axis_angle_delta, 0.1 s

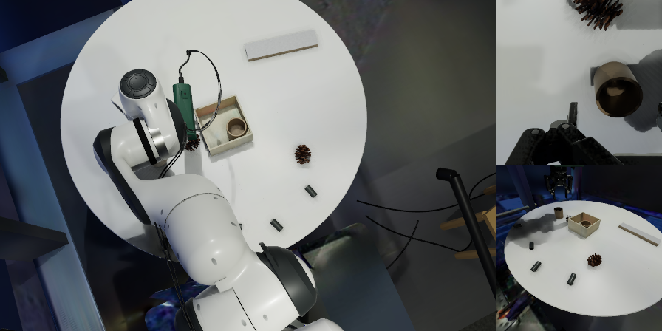R 626 104 122, 4 10 -99, -96 27 -1, 73. Camera 203 19 1212, 23 -10 -97, -38 -92 0

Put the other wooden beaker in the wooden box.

position: 1.4 1.1 -0.4; rotation: -0.92 0.38 0.11 4.1; gripper: 7.3
